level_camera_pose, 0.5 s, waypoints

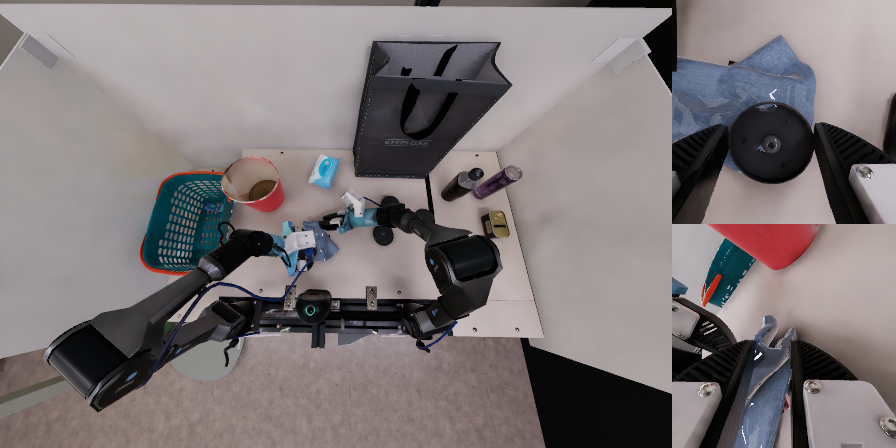R -41 638 196, -90 42 5, 35 68 65, 29. L -98 642 96, 42 91 5, 17 -2 -99, 72. Camera 690, 0 96 28, 100 0 0
R490659299410542505535568565029 L475661274542591505517498401072

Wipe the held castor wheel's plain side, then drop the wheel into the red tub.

R490660299411545504536567565028 L474655273542590505517498401055
